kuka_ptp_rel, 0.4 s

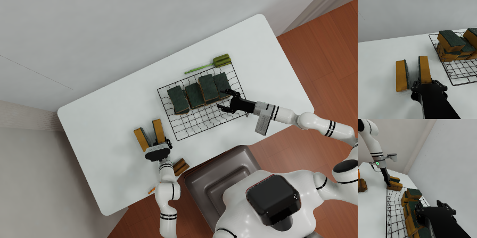R joints 0 82 -130 -106 -50 -2 57, 391 -97 201, 71 63 -32, 69 -51 51, 60. L joints -1 -101 118 104 -16 -55 -22, 367 217 45, 56 -13 -81, -24 -97 -1, 36. Camera 329 139 1225, 7 -4 -100, -49 -87 0

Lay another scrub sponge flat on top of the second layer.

R: PTP_REL {A1 1.28, A2 -2.49, A3 2.56, A4 2.97, A5 8.89, A6 -7.70, A7 8.82}
R: GRIP(61.7)
L: PTP_REL {A1 1.16, A2 1.24, A3 0.20, A4 3.13, A5 0.11, A6 0.11, A7 0.54}
L: GRIP(15.4)
